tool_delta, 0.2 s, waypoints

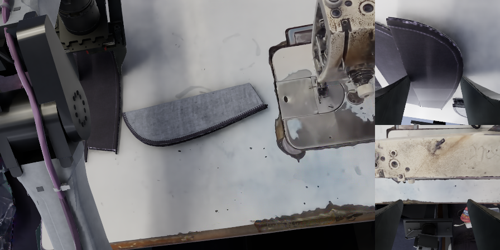R 211 417 291, -5 87 49, 100 1 8, 87. L -264 706 380, -10 99 -4, 98 11 17, 68. Camera 727, -14 92 35, 99 15 0

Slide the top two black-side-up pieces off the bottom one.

R500500500500500500500 L500499502501499499515
